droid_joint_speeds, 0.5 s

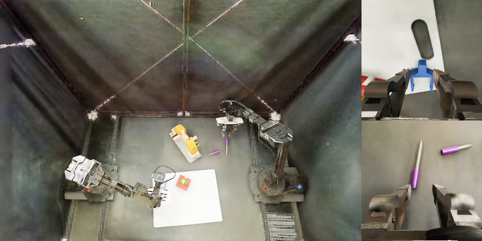R joints -63 23 7 16 84 18, 277 -256 61, -47 5 -88, -6 99 10, 33. L joints -21 8 26 22 60 -113, -56 130 53, 33 -5 -94, 16 99 0, 35. Camera -210 14 1247, 44 1 -90, 1 -100 0

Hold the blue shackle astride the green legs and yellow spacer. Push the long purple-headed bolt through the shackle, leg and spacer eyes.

[-0.06, 0.21, -0.15, 0.03, 0.20, 0.18, 0.43, 0.00, 0.00, 0.00, 0.00, 0.00, 0.00, 0.38]
